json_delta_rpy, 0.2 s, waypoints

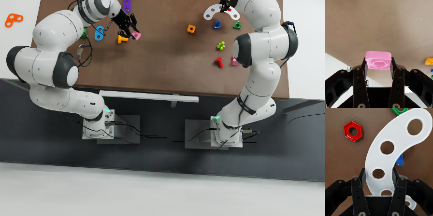R 646 -318 112, -2 2 -100, -100 -4 2, 53. L 421 173 138, -21 -52 -83, 92 -40 1, 42. Camera -204 -13 1178, 20 1 -98, 6 -100 0

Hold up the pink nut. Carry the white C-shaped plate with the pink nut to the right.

{"right": {"position": {"x": -55.1, "y": 120.3, "z": 10.0}, "rotation": {"roll": -1.2, "pitch": -1.2, "yaw": 0.9}, "grip": 0.14}, "left": {"position": {"x": 59.8, "y": -67.8, "z": 34.7}, "rotation": {"roll": 0.1, "pitch": 0.7, "yaw": 18.1}, "grip": 0.02}}
